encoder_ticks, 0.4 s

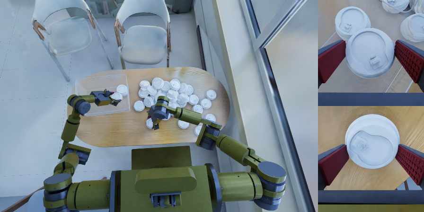R joints -51 115 -156 67 36 -92 -36, 380 58 42, -9 23 -97, -94 -34 0, 71. L joints -112 -75 114 -107 -37 87 16, 564 291 94, 37 -44 -82, -76 -65 1, 70. Camera 80 12 1234, 33 -1 -94, -5 -100 -1
1468,3351,268,2812,2461,1000,1636,71,768,1200,3341,828,1630,3037,2226,70

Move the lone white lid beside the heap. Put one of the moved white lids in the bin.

1461,3349,262,2798,2457,1019,1628,59,732,1182,3354,893,1633,3013,2245,60
